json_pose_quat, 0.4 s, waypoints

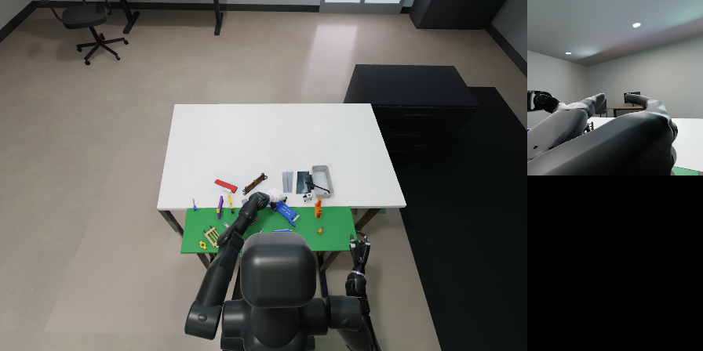R 317 -379 169, 78 41 47, 50 -87 -6, 25, tips 2 91 167, 2 135 185, -10 96 122, -27 101 119, -48 106 117. L 546 -83 11, -12 -14 -98, 70 -72 2, 63, tips -5 87 166, -4 164 173, 7 110 114, 24 113 115, 42 111 114. Camera -88 40 1249, 56 -3 -83, -4 -100 1
{"right": {"position": [0.317, -0.379, 0.169], "rotation": [0.235, -0.501, -0.106, -0.826], "gripper": 0.025, "thumb": [0.002, 0.091, 0.167], "index": [0.002, 0.135, 0.185], "middle": [-0.010, 0.096, 0.122], "ring": [-0.027, 0.101, 0.119], "little": [-0.048, 0.106, 0.117]}, "left": {"position": [0.546, -0.083, 0.011], "rotation": [0.043, 0.923, 0.373, -0.081], "gripper": 0.063, "thumb": [-0.005, 0.087, 0.166], "index": [-0.004, 0.164, 0.173], "middle": [0.007, 0.110, 0.114], "ring": [0.024, 0.113, 0.115], "little": [0.042, 0.111, 0.114]}}

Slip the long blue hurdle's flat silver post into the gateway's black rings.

{"right": {"gripper": 0.028, "index": [0.002, 0.134, 0.185]}, "left": {"position": [0.543, -0.087, 0.008], "rotation": [0.040, 0.928, 0.362, -0.076], "gripper": 0.069}}
